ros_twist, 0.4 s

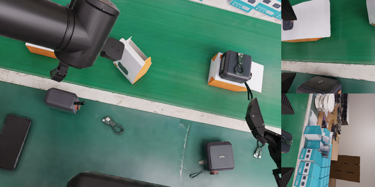R 376 -354 255, 94 23 -26, 25 -97 3, 108. L 397 211 96, 2 40 -92, -100 5 0, 108. Camera 159 35 845, 23 -10 -97, 19 -97 15

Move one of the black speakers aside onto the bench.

right_twist: {linear: {x: 0.000, y: 0.000, z: 0.000}, angular: {x: 0.00, y: 0.00, z: 0.00}}
right_gripper: {position: 0.108}
left_twist: {linear: {x: -0.104, y: -0.052, z: 0.013}, angular: {x: 0.02, y: 0.00, z: -0.07}}
left_gripper: {position: 0.108}
